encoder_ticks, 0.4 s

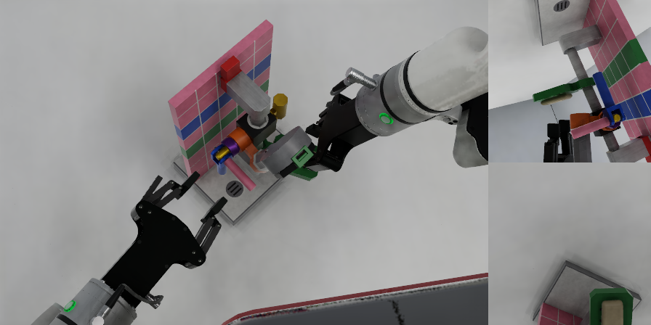R joints 62 74 -153 -91 80 44 180, 355 -70 180, 16 36 -92, -90 44 1, 33. L joints 11 -91 143 96 -14 25 196, 291 70 238, 70 -69 -19, 71 62 33, 32. Camera 100 55 831, 35 -6 -93, -16 -99 0
2752,2895,303,1011,2962,2549,4097,33,2172,1014,3670,3139,1889,2330,4279,32

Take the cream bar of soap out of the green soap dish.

2745,2925,292,1044,2951,2536,4087,33,2172,1014,3670,3139,1889,2330,4279,33
